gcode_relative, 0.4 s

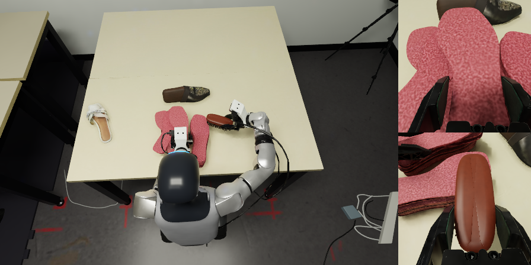R 363 -170 143, 32 77 -56, 92 -39 -2, 43. L 333 22 104, 90 2 -43, 0 -100 -4, 59. Camera -139 -43 1031, 46 -1 -89, -5 -100 -1

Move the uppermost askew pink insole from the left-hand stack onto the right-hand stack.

T1 G91 G1 X-1.4 Y10.5 Z1.4 A0.6 B-0.2 C2.3 S0.0
T2 G91 G1 X-5.5 Y-16.5 Z-1.1 A0.2 B0.4 C-2.1 S44.6
